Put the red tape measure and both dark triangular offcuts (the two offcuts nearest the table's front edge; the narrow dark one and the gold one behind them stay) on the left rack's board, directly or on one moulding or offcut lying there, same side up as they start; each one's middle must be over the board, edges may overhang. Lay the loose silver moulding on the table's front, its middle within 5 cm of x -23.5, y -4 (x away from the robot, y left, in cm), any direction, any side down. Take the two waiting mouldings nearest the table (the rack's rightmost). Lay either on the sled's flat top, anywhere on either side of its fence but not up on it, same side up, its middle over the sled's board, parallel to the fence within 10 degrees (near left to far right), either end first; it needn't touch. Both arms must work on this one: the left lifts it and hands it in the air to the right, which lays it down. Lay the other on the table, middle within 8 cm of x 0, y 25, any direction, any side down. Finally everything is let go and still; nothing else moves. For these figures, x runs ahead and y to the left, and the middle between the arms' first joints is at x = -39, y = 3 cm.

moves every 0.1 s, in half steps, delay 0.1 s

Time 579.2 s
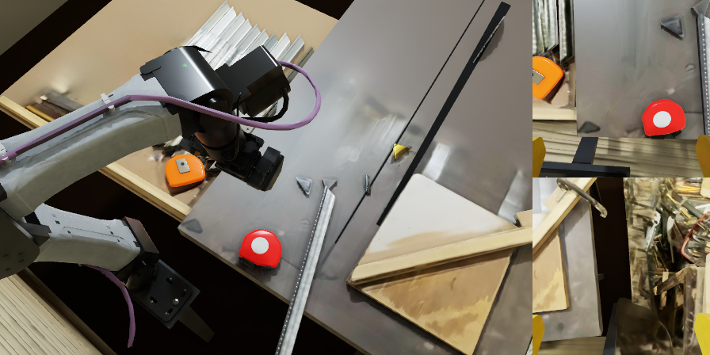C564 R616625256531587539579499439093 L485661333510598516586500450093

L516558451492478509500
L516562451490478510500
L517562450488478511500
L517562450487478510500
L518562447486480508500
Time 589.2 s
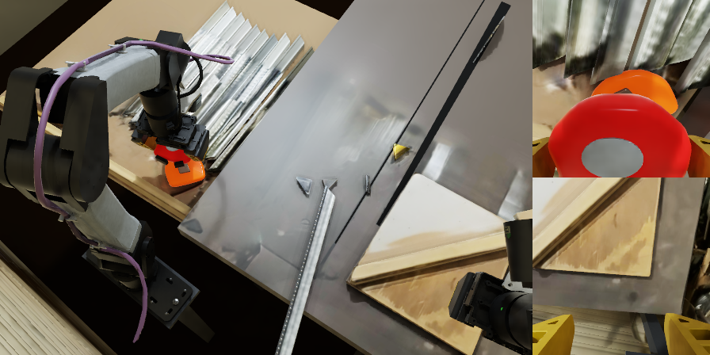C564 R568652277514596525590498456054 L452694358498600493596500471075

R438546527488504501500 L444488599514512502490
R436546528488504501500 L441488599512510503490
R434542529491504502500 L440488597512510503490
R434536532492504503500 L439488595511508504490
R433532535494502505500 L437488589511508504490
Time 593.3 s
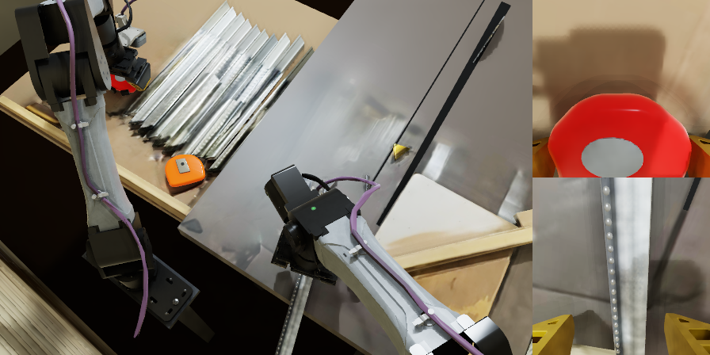C564 R513694303500600505594502467054 L416709409499600498594501467075

R506504485492500499500 L484524502
R506504485493500498500 L486524501
R508504487493500498500 L486524501
R508504487493500498500 L486522501
R508504487493500498500 L486524501
R508504487493500498500 L486524501
R508504487493500498500 L486524501
R508504487493500498500 L486524501
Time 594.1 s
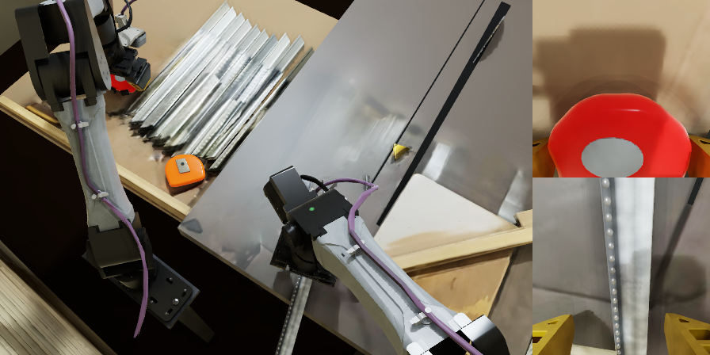C564 R513695302500600504594502467054 L416709409498600498594501467075

R507504490495500496500 L486524501
R505502494 L484522502
R504502495 L486524501
R503500498 L486524501
L486524501
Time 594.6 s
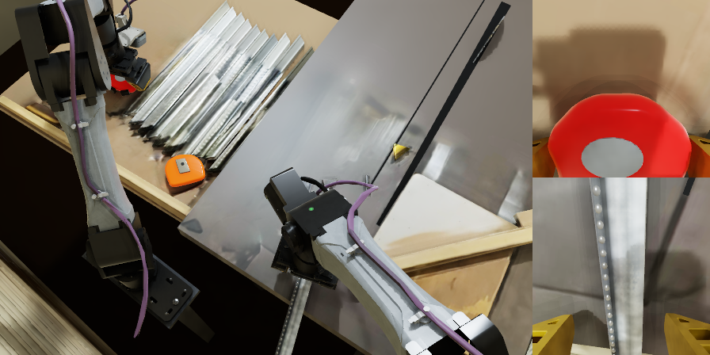C564 R513695301501600502594500467054 L416709409498600498594501467075

L486524501
R508500497 L486524501
R514498495 L486524501
R515498494 L486524501
R512494499 L486524501
R506488505 L486524501
R503492510 L486524501
R502496509 L486522501
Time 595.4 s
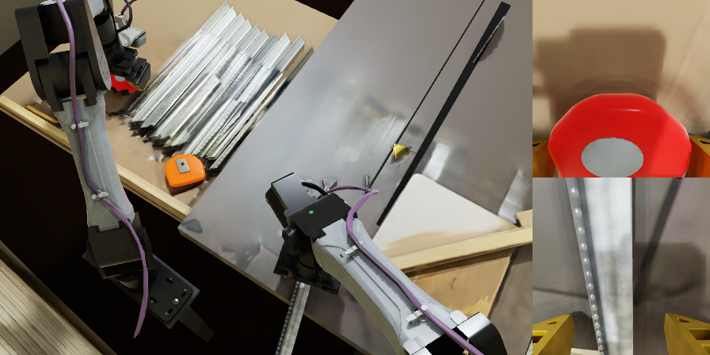C564 R514697299502600499594498467054 L416709409498600498594501467075

R500500510505500504500 L486524501
R500504513507500502500 L486524501
R499508516508500504500 L486524501
R498510517508500504500 L486524501
R499512518508500504500 L486524501
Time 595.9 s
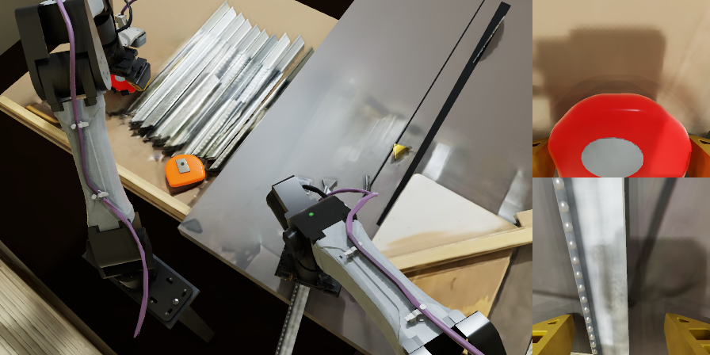C564 R515699298503600498594497467054 L416709409498600498594501467075

R497514520508500504500 L486524501
R497516520508500504500 L486522501
R499518518507500502500 L486522501
R500500500500500500500 L486522501
L486524501
R501498502 L486524501
R501496502 L486524501
R501494502 L486524501
R501494502 L486524501
R501494502500500500460 L486524501501502502518
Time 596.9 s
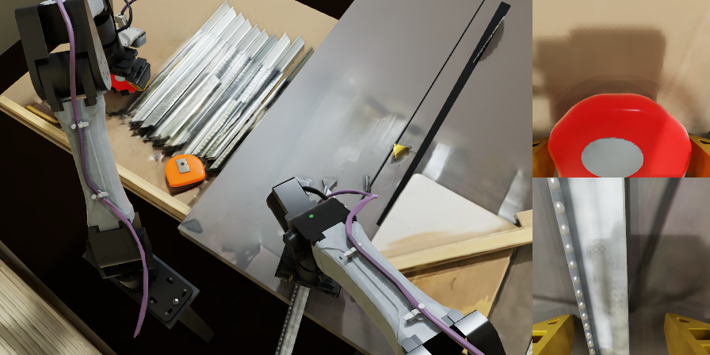C564 R515700298503600498594497467054 L416709409498600498594501467075

R501496502500500500460 L486524501501502502518
R501496502500500500465 L486522501501502502514
R501494502500500500479 L487522500
R501494502500500500479 L488522497
R501496502500500500479 L488522497
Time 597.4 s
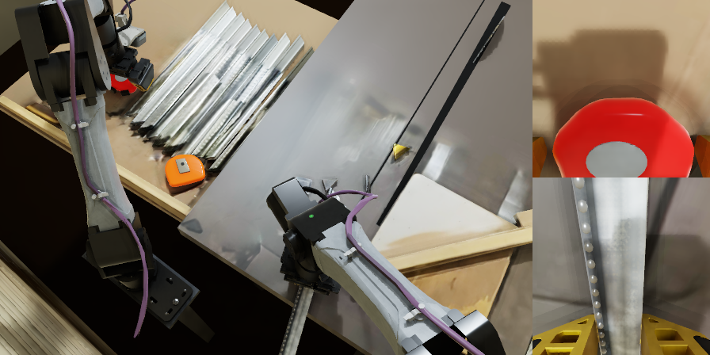C564 R515700298503600498594497467022 L416710410498600500594502466092

R501494502 L486498495
R501496502 L486474495
R501496502 L494448495
R501496502 L500420490
R501472502 L517404480501496502500
R501450502 L535390477505490504500
R506434498 L553396468508484504500
R507424500 L572416456507482502500
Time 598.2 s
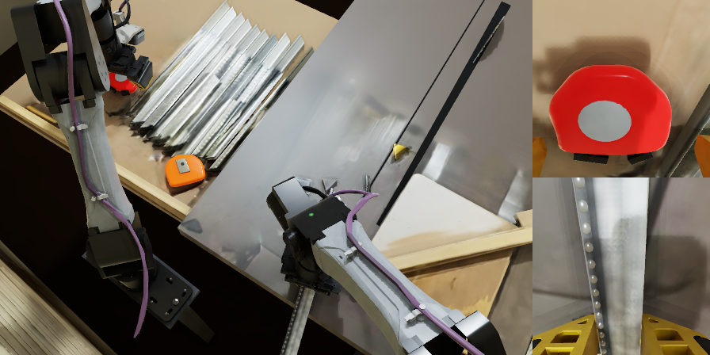C564 R515698297504600496594495467022 L418703407498600497595501469092

R510432497505484504490 L579444449504482502500
R510434500508468504490 L576458451504480502500
R508436504510454507490 L570460460508478501500
R508438504510446507490 L570456470514476502500
R511444504510442507490 L571456472517476502460
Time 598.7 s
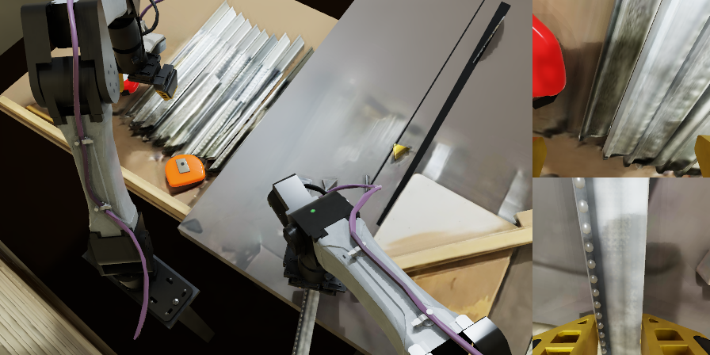C564 R516694295505600494598494479022 L433699394498600492597500476092

R513448500509440506490 L574456472517476502460
R518452497511438504490 L576460471516476501472
R519454496511438504490 L574462472514476499492
R519454498511438504490 L573462471514474499500
R515456506514438505490 L574462469514474499500
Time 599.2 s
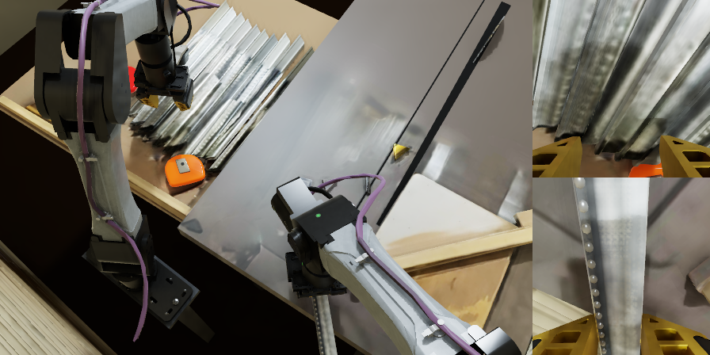C564 R518692292504600494599497513022 L448697384497600493599502486046

R516458508514438505490 L576464468514474499500
R519460508514438505490 L578464467513474498500
R518460511516438505490 L577466465513474498500
R518460514516438505490 L578466464512474496500
R518460517518438507490 L577466463512474496500
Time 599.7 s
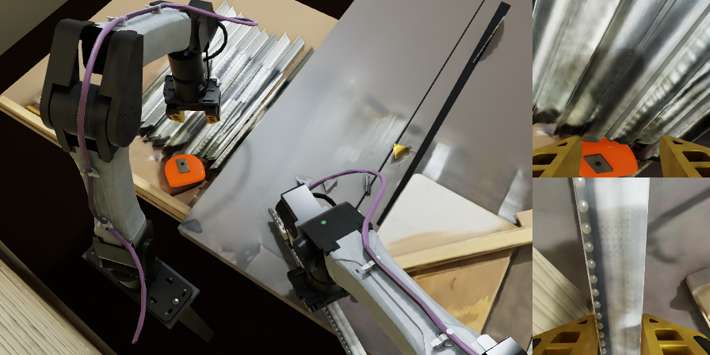C564 R520691288504600492589500547022 L463695375495600494600504497046

R516462521518438507490 L578468464511474494500
R526464511519448506490 L579468461511472494500
R532466503520458507490 L579468461511472494500
R550470490520468507490 L579468459511472494500
R558472487520472507490 L579468459510472493500
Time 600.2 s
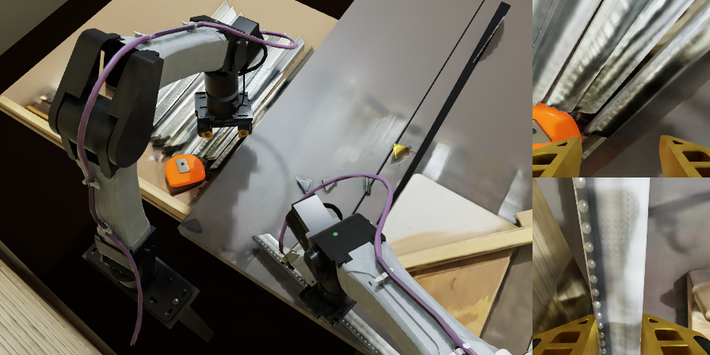C564 R525691283505600491571503571022 L478694366494600495600506507046

R561478485520472507490 L578470457510472493500
R560484483522470506490 L577470455508472491500
R550504490523472508490 L579468456508472491500
R543520498522474506490 L581466457508472491500
R525534516522482506490 L583466458508472491500
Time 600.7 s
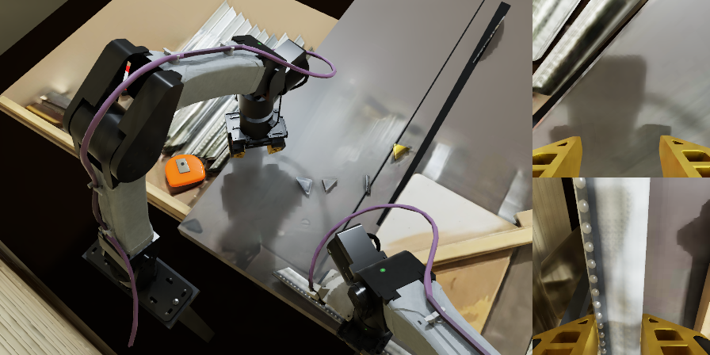C564 R538694272504600491561505579022 L493693355494600496598507518046

R510542530524486505490 L587464463507472490500
R500522540525492506490 L588464464506472491500
R502510533520494503490 L584470462504472492500
R505500526514496502490 L558478471500478497500
R505500526514496502490 L545492474499480498500
